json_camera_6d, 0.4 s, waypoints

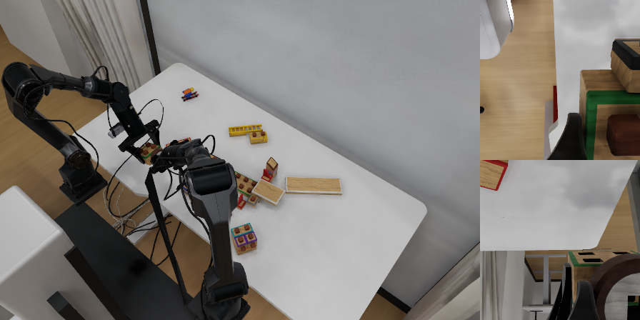R -240 -7 1242, -56 4 83, -65 60 -47, 51. L -284 -21 1286, 36 78 52, 65 -60 46, 63. Camera 1182, 0 -61 -79
{"right": {"position": [-0.240, -0.007, 1.242], "rotation": [0.515, 0.801, 0.305, -0.650, 0.597, -0.470], "gripper": 0.051}, "left": {"position": [-0.284, -0.021, 1.286], "rotation": [-0.670, -0.175, 0.722, 0.652, -0.604, 0.459], "gripper": 0.063}}

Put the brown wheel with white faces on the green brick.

{"right": {"position": [-0.246, -0.009, 1.249], "rotation": [0.517, 0.800, 0.304, -0.653, 0.599, -0.463], "gripper": 0.010}, "left": {"position": [-0.284, -0.022, 1.287], "rotation": [-0.669, -0.172, 0.723, 0.654, -0.599, 0.463], "gripper": 0.022}}
